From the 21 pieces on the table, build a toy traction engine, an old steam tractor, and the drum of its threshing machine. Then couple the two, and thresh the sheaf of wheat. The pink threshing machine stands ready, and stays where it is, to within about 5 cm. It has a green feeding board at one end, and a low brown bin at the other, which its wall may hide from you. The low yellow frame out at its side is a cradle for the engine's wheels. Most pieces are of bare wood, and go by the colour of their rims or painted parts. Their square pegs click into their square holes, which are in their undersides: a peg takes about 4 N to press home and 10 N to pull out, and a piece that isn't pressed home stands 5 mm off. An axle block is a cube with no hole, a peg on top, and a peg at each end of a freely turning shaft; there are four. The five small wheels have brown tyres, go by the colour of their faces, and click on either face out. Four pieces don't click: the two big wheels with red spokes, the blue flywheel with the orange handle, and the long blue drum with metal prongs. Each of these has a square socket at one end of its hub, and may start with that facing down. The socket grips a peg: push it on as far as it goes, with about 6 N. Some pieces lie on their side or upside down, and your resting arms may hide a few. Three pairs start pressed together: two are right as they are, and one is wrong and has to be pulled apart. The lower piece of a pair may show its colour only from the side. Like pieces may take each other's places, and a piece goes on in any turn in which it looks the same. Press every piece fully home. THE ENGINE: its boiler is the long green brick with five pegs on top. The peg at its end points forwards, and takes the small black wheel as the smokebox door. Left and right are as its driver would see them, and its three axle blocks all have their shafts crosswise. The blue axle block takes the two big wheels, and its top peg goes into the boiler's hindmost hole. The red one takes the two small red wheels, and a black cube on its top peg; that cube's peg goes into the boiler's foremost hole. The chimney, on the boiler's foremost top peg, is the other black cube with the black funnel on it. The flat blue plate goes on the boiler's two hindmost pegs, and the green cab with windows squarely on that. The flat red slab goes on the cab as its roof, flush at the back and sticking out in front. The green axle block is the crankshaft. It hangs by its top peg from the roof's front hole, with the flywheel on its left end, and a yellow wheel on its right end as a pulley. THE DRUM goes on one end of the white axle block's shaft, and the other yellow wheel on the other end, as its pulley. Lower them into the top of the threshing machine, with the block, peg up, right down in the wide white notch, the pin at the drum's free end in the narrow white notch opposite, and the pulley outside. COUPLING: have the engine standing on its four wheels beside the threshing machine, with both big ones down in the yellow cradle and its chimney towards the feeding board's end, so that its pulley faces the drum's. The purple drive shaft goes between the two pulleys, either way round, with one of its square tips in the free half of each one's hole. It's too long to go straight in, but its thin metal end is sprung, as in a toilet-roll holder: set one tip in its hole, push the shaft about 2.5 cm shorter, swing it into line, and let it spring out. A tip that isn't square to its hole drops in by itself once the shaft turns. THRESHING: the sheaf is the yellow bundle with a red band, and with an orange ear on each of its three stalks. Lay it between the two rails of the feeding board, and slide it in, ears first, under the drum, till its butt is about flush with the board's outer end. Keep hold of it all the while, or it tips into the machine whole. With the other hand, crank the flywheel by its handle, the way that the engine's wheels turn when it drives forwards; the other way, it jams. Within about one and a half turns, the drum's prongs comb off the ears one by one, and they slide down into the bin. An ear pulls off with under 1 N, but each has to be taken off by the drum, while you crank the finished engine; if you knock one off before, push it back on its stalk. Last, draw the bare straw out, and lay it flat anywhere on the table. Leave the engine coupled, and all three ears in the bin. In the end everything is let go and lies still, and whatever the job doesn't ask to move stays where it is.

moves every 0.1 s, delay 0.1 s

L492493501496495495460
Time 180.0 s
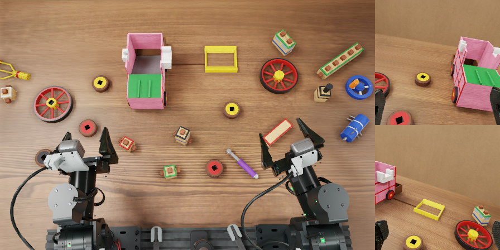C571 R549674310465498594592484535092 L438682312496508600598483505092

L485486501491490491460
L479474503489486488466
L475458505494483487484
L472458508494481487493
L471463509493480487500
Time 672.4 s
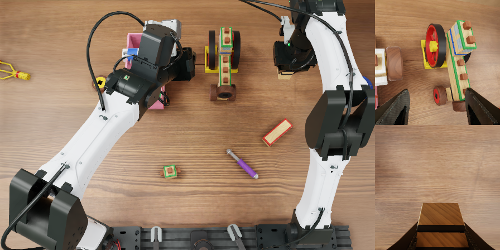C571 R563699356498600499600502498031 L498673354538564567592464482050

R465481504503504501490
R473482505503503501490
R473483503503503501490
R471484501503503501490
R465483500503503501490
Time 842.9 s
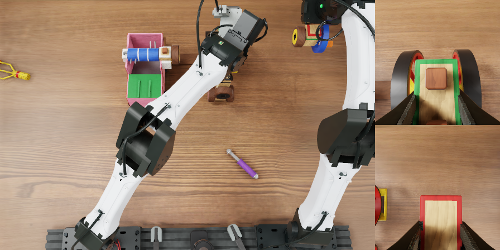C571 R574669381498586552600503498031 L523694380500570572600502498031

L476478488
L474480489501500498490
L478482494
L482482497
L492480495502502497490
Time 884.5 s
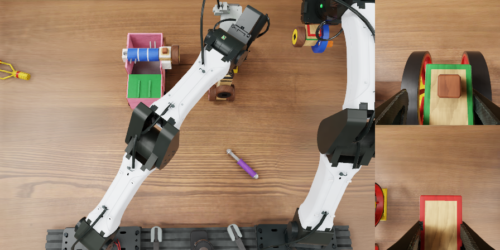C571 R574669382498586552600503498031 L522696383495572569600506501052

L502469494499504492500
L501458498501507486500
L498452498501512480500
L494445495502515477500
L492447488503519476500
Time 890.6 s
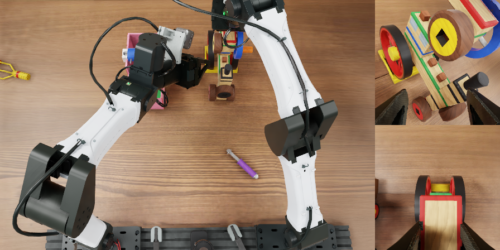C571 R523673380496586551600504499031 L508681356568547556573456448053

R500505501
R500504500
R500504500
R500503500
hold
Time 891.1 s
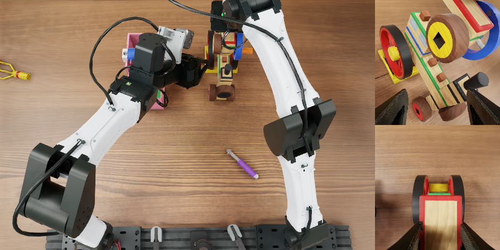C571 R523674380499586551600503498031 L508681356568547556573456448053

hold
hold
hold
hold
hold
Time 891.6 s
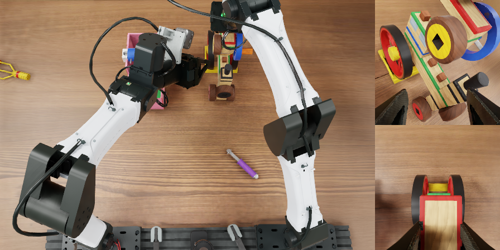C571 R523675380499586550600502498031 L508681356568547556573456448053

R499501499
R499504498
R500504496
R501496496
R501486497503500501490
R501481497504500502490
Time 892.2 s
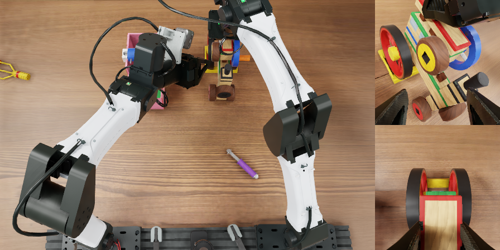C571 R523684380500589546600501498031 L508681356568547556573456448053

R501481498505500502490
R501483497505500502490
R501481497504500502490
R501479497504500502490
R501479497504500502490
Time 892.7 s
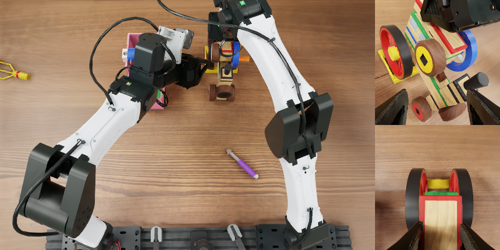C571 R523685380500588547600501498031 L508681356568547556573456448053

R501479497504500502490
R501479497503500502490
R501479497503500502490
R501480498503500502490
R500483499503500502490
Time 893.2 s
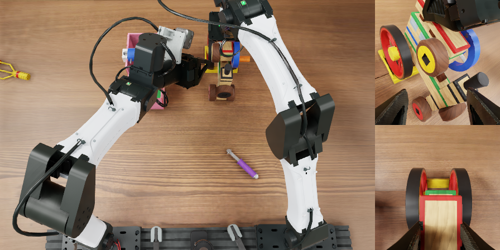C571 R523684380500588548600501498031 L508681356568547556573456448053

R500489500
R500495501
hold
hold
hold
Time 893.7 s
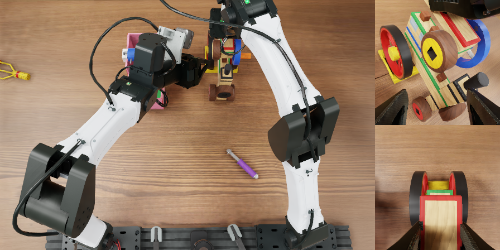C571 R523680379499586550600502498031 L508681356568547556573456448053

R499503501
R499503501
R500504500
R500504500
R500505500
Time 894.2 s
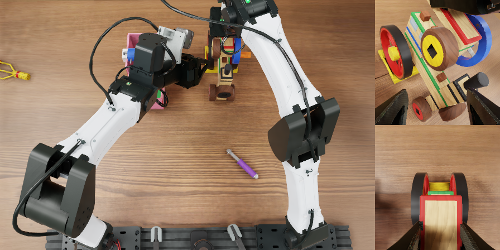C571 R523679380498586551600503498031 L508681356568547556573456448053

R500505500
R502505501
R504505502499501499490
R503507502
R501508501
R501511502
R502514503
R502515503
R503517502
R503517502
R503518502
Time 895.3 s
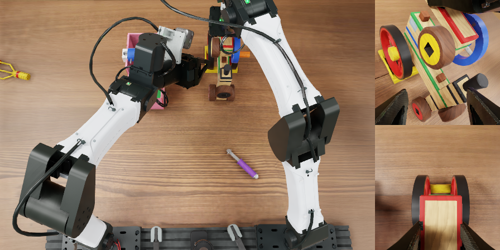C571 R522679381498585552600504498031 L508681356568547556573456448053

R503518501497500499490
R503517500497500499490
R503516500497500499490
R503514500497500499490
R503513500497500499490
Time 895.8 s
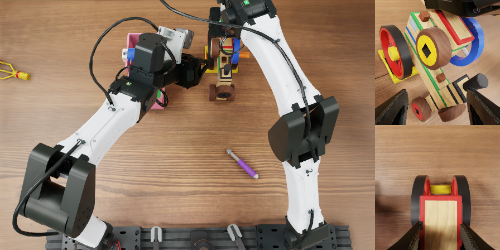C571 R522680381498585552600504498031 L508681356568547556573456448053

R503511500
R502510500
R501509500
R501508500
R501506501
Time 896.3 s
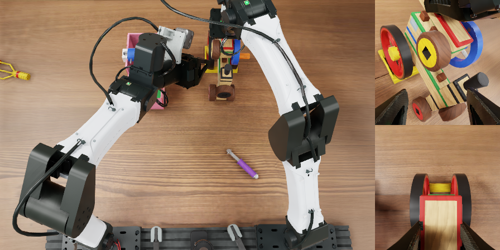C571 R523682381498586551600504498031 L508681356568547556573456448053

R501504501
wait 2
R500498500
R500498500
R500498500
R500498500
R500498500
hold
R500498500
R500498500
R499500499
R498502498
R498502498
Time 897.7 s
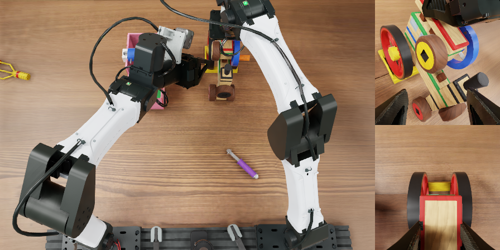C571 R523684381498587549600503498031 L508681356568547556573456448053

R498500497
R498497498
R498497498
R498497498
R498496498
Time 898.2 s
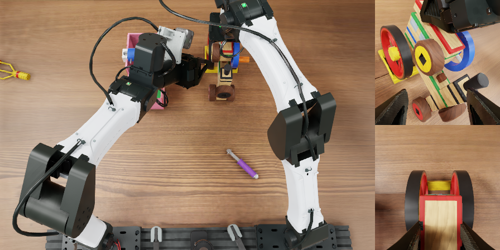C571 R523686381499587549600503498031 L508681356568547556573456448053

R499495498
R499494498
R499494498
R499494498
R499495498
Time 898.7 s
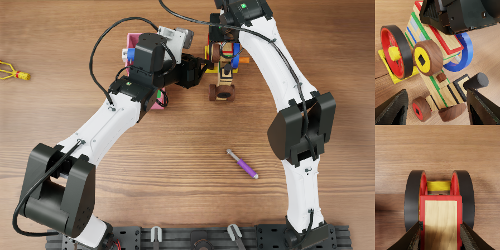C571 R523687381499587549600502497031 L508681356568547556573456448053

R500495498
R500496499
R500496499
R500497499
R500497499
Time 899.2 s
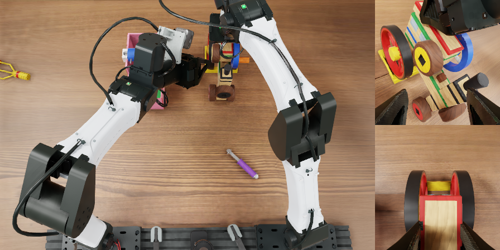C571 R523687381499587549600503497031 L508681356568547556573456448053

R500497499
R500497499
R500497499
R500497499
R500497499
R500497499
R500498500
R500497500
R500498500
R500498500
R500498500
R500498500
hold
R500513497496499500490
R500528493492499499490
R500542490489499498490
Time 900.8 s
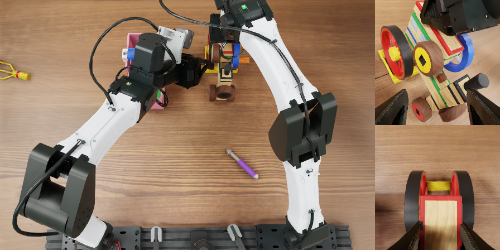C571 R523687381499587549600503497031 L508681356568547556573456448053

R500541491489499498490
R501555486485498497490
R501568481481498496490
R501575478478498496490
R501572479479498496490
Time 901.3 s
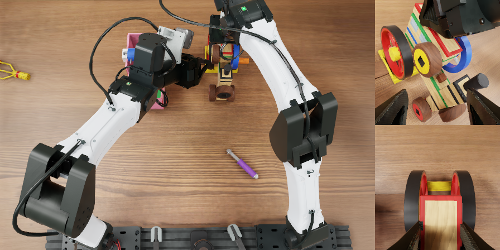C571 R523688381498587550600503498031 L508681356568547556573456448053

R501570480480498496490
R501569480480498496490
R502568480480498496490
R502569480480499496490
R501569480480499496490
R501569480480498496490
R501569480480498496490
R502568480480498496490
R502568480480498496490
R501568480480498496490
R501569480480499496490
R502569480480499496490
R501568480480498496490
R501568480480498496490
R501568481480498496490
R502569480480498496490
R501568480480498496490
R502569480480498496490
R501568480480499496490
R501568480480499496490
R502568481480498496490
R502546488487499497490
R501523496494500498490
R502511499497500499490
R501499502500500500490
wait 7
R499501502
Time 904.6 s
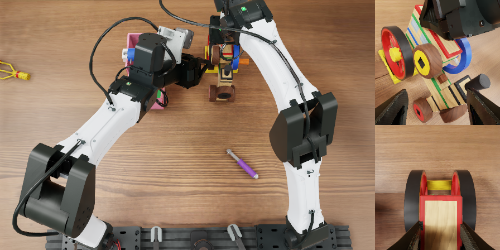C571 R523688380499587549600503498031 L508681356568547556573456448053

R499501502
R499502502
R499503502
R499503503
R499503502
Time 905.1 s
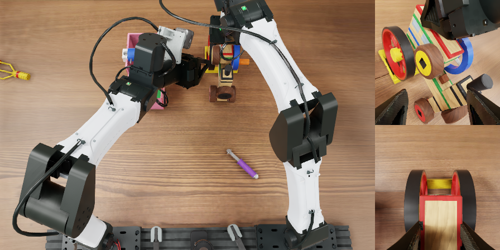C571 R523688380499587548600503498031 L508681356568547556573456448053

R499502502
R500502501
R500502501
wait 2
R499501500500500500523
R500501500500500500523
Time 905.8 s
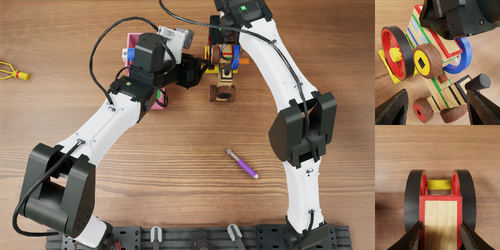C571 R523688380499587548600503498032 L508681356568547556573456448053

R500501500500500500519
hold
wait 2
R499493496
R498483493
R499474492
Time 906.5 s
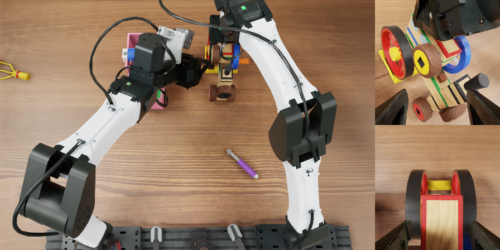C571 R523687380499588548600503498052 L508681356568547556573456448053

R499470492
R499473481499495499500 L494494510497495501491
R500476470497491498500 L487487521493490502491
R500474464497489498500 L483479530493487502495
R500474456497486499487 L480480534494484502500
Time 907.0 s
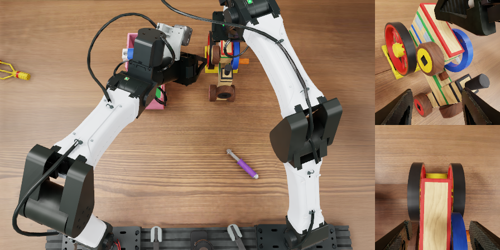C571 R524679375499589546600501501052 L506678357565551556576455453044

R501481451496484498487 L479491530492484503500
R502490447494483497493 L477498528491483504500
R499495462496487498500 L483501522494487503500
R500500463496487499500 L482500520494487502500
R502505458496486498500 L478501518492486503500
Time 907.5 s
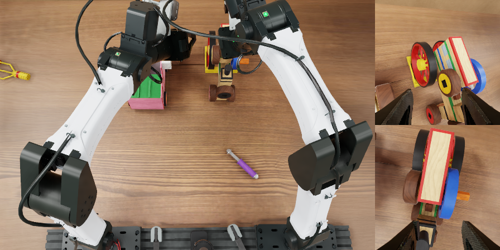C571 R526673360494591542599499516040 L499671366553558562584454470044

R504507451495484498500 L474499521492484503500
R501501464497488499500 L480500519495487503500
R501503464498488500500 L479501517495486503500
R502510460497487499500 L477504515493485503500
R505514451495486499500 L471503516492483504500
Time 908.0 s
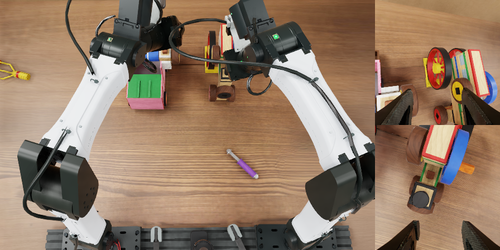C571 R529675346491592537596498529040 L491668370542564564589456487044

R501508465497488500500 L477504515495487503500
R502510466497488500500 L476504514495486503500
R503516462497488500500 L474506511494485504500
R505521454495487499500 L469506512493483504500
R502513465497489500500 L476506512495486503500
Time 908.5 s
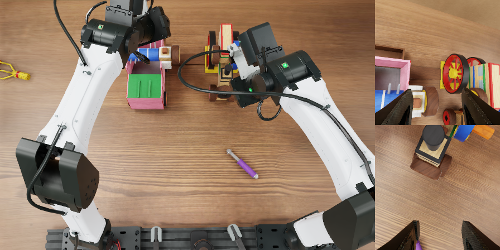C571 R532680332488594532591498541040 L481666373528571565591459505044

R502514467497489500500 L474507511495486503500
R503520464497489500500 L472509509494485504500
R505526456496488500500 L467509509494483505500
R503518466497490500500 L474508509496486504500
R503519467497490500500 L473508508496486504500
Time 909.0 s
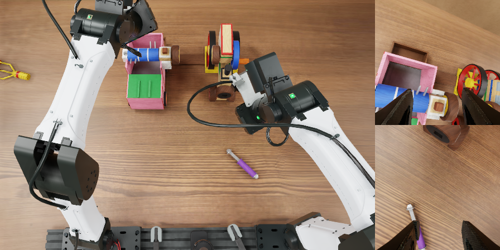C571 R535687319485595528586498551040 L471666375515575564590463522044

R504524465497489500500 L470510507495485505500
R506530458495488500500 L464511507494482506500
R503522468496490501500 L472510507496486505500
R502523470497490501500 L472511506496486505500
R503528468497490501500 L469512504495485505500
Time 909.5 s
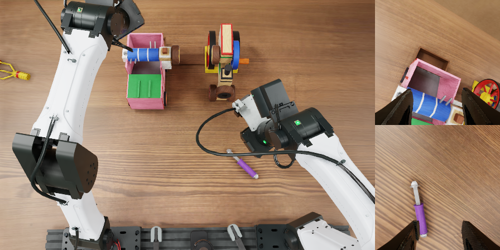C571 R537694309483595525580499559040 L460666376501579562587469538044

R505534460495489500500 L463513504495482506500
R503525469496491500500 L470512505496485505500
R501529475497492501500 L469513504496485506500
R499536479497492501500 L465514503496484506500
R500543474495492500500 L460516503496482507500
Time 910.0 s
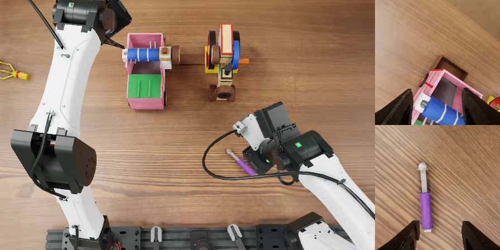C571 R539704300480595523575500566040 L450668376487581557581475553044

R500531477495494500500 L455519502496480508500
R500517483496496500500 L453521500495479509500
R500509488497497501500 L457521499495481508500
R499507490497497501500 L456522499496481508500
R500507489497498500500 L455523499497481509500
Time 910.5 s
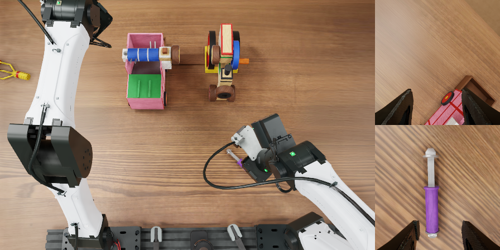C571 R539712297480596520572501569040 L433673375470581549569483570044

R500507490497498500500 L454525498496481509500
R500505492 L453533496495482509500
R500503495 L454538495494482509500
R499501497 L455541492493483509500
R500500498 L466536493493487508500
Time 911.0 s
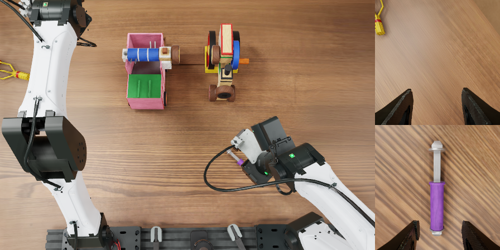C571 R539713295479596518571502570040 L416677375453578542554488583044

L467538491493488507500
L465540491494488507500
L460544489494487508500
L468540489493489506500
L470541488492490506500
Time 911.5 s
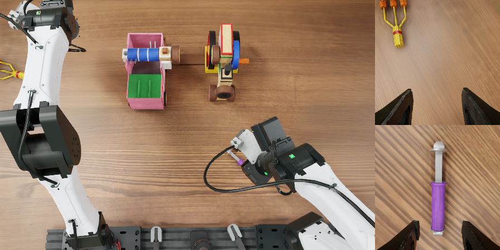C571 R539713294479596518571502571040 L403686374443575534543491590044

L470542489493491506500
L465547487493490506500
L471544486492492505500
L472544486492493505500
L472544487493494505500
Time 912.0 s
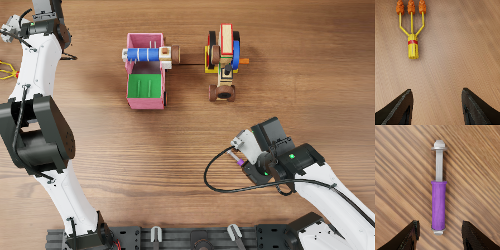C571 R539713294479596517571503571040 L391695372436572528534493594044

L469547486492494504500
L474545484490495503500
L478542486490497503500
L482537490492498503500
L483536490492499503500
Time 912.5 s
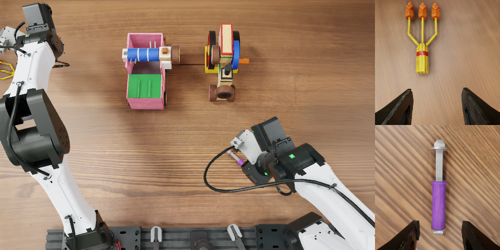C571 R539713294479596517571503571040 L381704371433570525528493596044

L485535488491499502500
L488533488491499501500
L490531489491499501500
L492530490492500501500
L492530490492500501500
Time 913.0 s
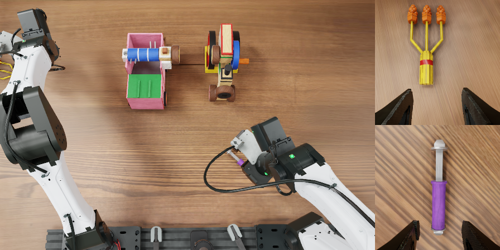C571 R539713294479596517571503571040 L376709371431569524528495596044

L493529490492499501500
L493531490492499500500
L495529490493499500500
L496525491493500500500
L498523491493500500500
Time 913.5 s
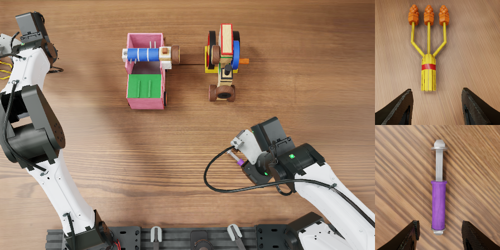C571 R539713294479596517571503571040 L374711370431569523527495596044

L500523491493500500500
L500523491493500500500
L500523491493500500500
L500520492494499500500
L499512494496499501500
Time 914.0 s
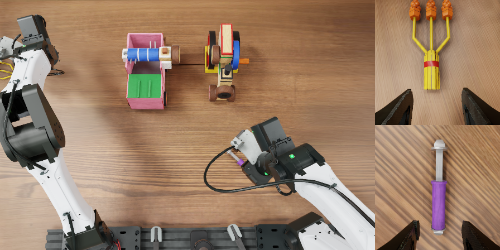C571 R539713294479596517571503571040 L374715369431570521528499596044

L498503496
L498498498
L499498500
L499498500
hold
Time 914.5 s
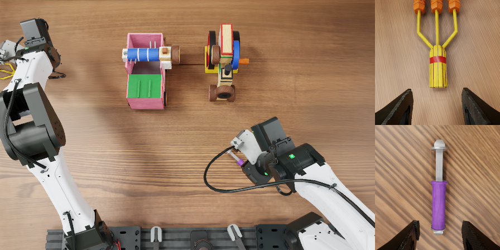C571 R539713294479596517571503571040 L374717368431570518527502596044

hold
R499506501
R498511501
R497516501
R497520499
R497521499
R497521499
